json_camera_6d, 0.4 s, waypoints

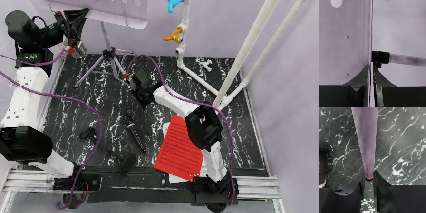R -92 -18 929, -39 7 92, 73 -58 36, 13. L -247 -310 604, 87 -46 15, 8 44 89, 4. Camera 878, 3 -49 -87
{"right": {"position": [-0.092, -0.018, 0.929], "rotation": [-0.562, -0.808, -0.174, 0.729, -0.584, 0.358], "gripper": 0.013}, "left": {"position": [-0.247, -0.310, 0.604], "rotation": [0.484, 0.768, -0.419, 0.076, 0.440, 0.895], "gripper": 0.004}}

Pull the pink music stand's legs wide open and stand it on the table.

{"right": {"position": [-0.094, -0.003, 0.955], "rotation": [-0.566, -0.807, -0.166, 0.732, -0.585, 0.350], "gripper": 0.000}, "left": {"position": [-0.248, -0.295, 0.624], "rotation": [0.483, 0.783, -0.393, 0.072, 0.412, 0.908], "gripper": 0.000}}
